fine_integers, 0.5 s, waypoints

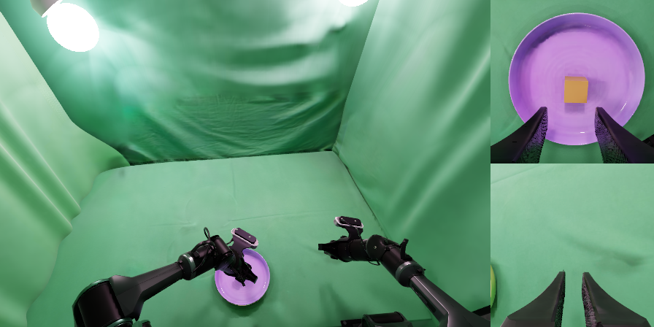R 222 -241 108, 40 26 -88, -5 -95 -30, 16. L 183 68 89, 11 -11 -99, -60 -80 2, 47. Camera -108 45 879, 69 -3 -72, -5 -100 -1
22176,-24108,10782,-27860,1595,-5700,1625,18252,6823,8943,29056,-9613,2222,4716

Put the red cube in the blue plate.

22171,-24115,10790,-27857,1617,-5690,1654,17644,12283,11773,28418,-7734,4710,4762
